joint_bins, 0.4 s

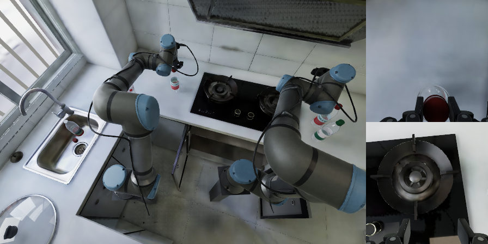R joints -123 -83 -112 -54 94 -7, 369 -683 283, 34 -15 -93, -43 -91 -1, 60. L joints -103 -115 -84 -50 92 -4, 692 16 221, 37 -6 -93, -15 -99 0, 33. Camera -192 -27 1075, 49 0 -87, -4 -100 -2

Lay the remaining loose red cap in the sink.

179 162 103 120 126 133 175 128 129 131 124 128 128 0
